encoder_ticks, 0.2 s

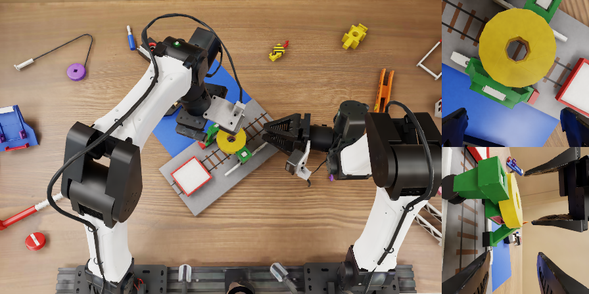R joints 0 123 34 64 -79 -102, 327 -82 79, 18 98 -8, 23 4 97, 40. L joints -24 118 97 -70 14 90, 338 53 108, -12 -23 -97, -92 40 2, 78. Camera 29 21 890, 31 1 -95, -1 -100 -1
2049,3449,2438,2777,1151,889,40,1770,3393,3149,1253,2208,3069,78

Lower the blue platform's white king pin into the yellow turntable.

2049,3449,2438,2777,1151,889,41,1836,3401,3179,1249,2221,3048,77
